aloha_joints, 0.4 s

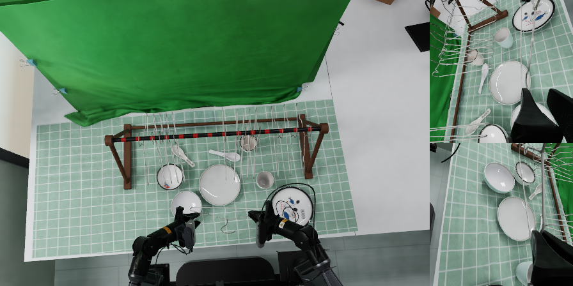R joints 23 59 -45 39 45 -97, 215 -98 232, 39 65 -65, 87 -3 50, 2. L joints -17 58 -49 -45 54 102, 210 105 242, 36 -68 -64, -87 0 -49, 25. Camera 165 41 1524, 24 -2 -97, -7 -100 0
[-0.292, 1.006, -0.849, -0.784, 0.941, 1.785, 0.25, 0.396, 1.023, -0.791, 0.683, 0.782, -1.690, 0.02]

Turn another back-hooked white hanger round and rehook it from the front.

[-0.292, 1.006, -0.849, -0.784, 0.941, 1.785, 0.26, 0.386, 1.056, -0.787, 0.756, 0.784, -1.777, 0.00]
